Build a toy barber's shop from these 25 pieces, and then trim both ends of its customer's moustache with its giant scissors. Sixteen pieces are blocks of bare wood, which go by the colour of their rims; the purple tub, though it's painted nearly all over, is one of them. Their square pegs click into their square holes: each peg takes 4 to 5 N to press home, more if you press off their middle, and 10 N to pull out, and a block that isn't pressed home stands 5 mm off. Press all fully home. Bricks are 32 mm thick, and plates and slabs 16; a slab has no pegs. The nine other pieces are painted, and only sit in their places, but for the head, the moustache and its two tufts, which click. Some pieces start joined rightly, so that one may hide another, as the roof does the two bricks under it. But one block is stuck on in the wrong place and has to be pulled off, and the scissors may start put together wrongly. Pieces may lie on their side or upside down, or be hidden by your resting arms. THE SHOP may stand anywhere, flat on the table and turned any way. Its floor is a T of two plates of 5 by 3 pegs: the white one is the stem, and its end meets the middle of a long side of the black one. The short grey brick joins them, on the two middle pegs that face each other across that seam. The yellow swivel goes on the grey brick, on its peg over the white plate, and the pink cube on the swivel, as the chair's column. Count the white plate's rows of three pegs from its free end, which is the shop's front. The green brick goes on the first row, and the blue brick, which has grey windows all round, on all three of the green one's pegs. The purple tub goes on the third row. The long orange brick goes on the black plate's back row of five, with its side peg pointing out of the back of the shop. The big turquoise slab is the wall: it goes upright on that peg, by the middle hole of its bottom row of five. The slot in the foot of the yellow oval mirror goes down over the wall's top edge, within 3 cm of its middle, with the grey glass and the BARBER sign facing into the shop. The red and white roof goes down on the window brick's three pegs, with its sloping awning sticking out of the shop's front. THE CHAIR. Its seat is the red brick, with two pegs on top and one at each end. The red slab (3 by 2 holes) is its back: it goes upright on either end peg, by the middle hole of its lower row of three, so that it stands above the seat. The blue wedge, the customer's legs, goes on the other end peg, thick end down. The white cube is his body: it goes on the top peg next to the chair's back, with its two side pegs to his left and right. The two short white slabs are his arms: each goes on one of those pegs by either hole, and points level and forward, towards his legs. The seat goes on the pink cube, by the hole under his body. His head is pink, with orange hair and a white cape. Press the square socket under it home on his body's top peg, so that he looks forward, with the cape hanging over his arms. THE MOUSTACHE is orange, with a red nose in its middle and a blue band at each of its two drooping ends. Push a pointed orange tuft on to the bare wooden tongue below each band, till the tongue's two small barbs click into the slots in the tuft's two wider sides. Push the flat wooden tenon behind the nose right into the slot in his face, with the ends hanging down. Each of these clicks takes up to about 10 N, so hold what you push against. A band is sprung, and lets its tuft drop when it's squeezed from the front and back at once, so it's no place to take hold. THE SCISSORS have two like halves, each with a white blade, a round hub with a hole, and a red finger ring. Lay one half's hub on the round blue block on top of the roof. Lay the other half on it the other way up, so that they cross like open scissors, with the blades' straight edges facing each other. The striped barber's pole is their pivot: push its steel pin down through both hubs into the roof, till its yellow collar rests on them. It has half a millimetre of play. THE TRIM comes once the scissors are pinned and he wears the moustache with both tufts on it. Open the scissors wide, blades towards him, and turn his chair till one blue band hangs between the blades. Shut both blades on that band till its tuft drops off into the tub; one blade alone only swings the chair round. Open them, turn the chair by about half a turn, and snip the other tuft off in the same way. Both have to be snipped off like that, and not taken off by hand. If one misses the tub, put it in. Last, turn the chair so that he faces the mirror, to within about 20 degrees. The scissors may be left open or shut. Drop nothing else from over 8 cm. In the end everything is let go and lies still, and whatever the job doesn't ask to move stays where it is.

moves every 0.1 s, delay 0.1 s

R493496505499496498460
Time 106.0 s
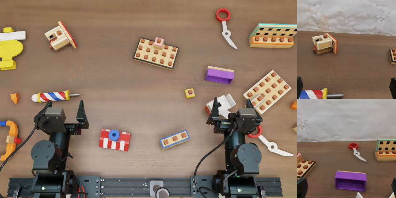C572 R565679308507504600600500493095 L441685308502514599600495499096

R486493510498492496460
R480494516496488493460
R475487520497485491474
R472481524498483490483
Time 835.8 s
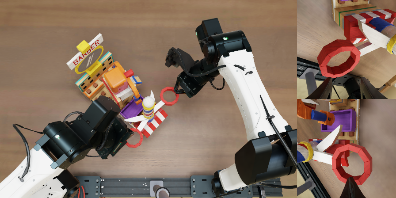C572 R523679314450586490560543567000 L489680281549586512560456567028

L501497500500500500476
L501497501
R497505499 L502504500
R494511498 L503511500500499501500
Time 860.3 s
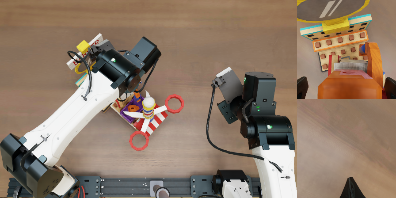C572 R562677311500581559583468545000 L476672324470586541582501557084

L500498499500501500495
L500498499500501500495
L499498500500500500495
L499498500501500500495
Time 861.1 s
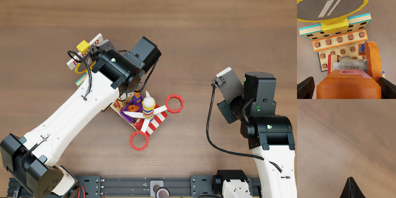C572 R562677311500581559583468545000 L477672324471586541582501557069

L499498500500500500495
L499498499500500500495
L499498499500500500495
L499498499501500500495
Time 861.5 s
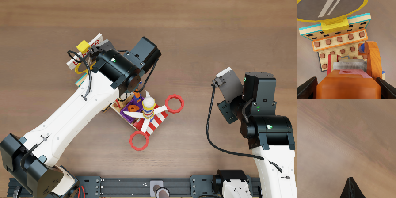C572 R562677311500581559583468545000 L477672324471587541582501557063

L499498499501500500495
L499498500501500500495
L499498500500500500495
L499498500500500500495
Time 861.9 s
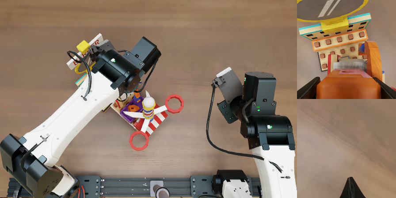C572 R562677311500581559583468545000 L477672324471587541582501557056

L499498499500500500495
L498498499500500501495
L498498499500500501495
L498498499500500501495
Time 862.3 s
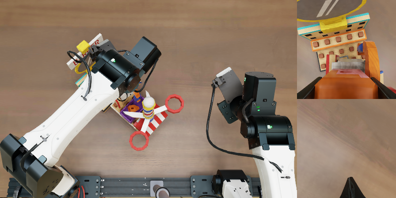C572 R562677311500581559583468545000 L477672325472587541583500556052

L498498498500500501495
L498498499500500501508
L498498499
L497498499
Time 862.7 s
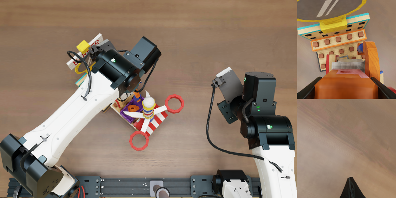C572 R562677311500581559583468545000 L477672325472587541583500556052

L498498499
L498498499
L498498498
L498498499
L497498499
L497498499
L498498499
L498498498
L498498499
L498498499
L499496499501504499500
L502493500502509498500
L503493500502514498500
L503493501502518499500
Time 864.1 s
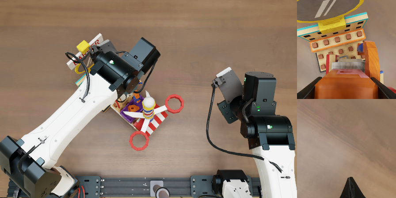C572 R562677311500581559583468545000 L477672324474586543585500553052

L504493502501520499500
L504493502501522499500
L505493502501523499500
L504493501502523499500
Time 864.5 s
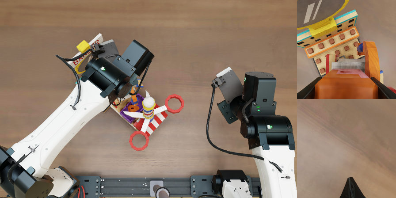C572 R562677311500581559583468545000 L478672324482586547593499536052

L505493502502524500500
L505493501501524500500
L505493501501524500500
L505493501501524500500
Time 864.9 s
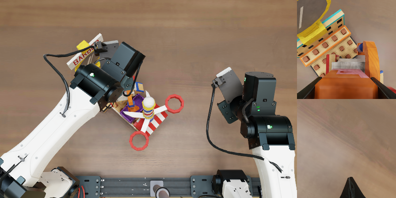C572 R562677311500581559583468545000 L479672325493586550599499515052

L505492500502524500500
L505492500502524500500
L505492500502524500500
L505492499502524500500
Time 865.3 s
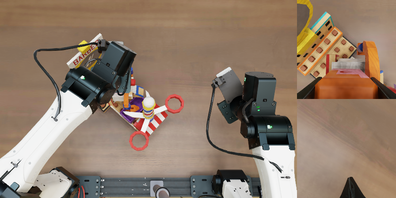C572 R562677311500581559583468545000 L480672325504586550600500493052

L505492499503524500500
L505492499503524500500
L505492499503524500500
L505492499503524500500
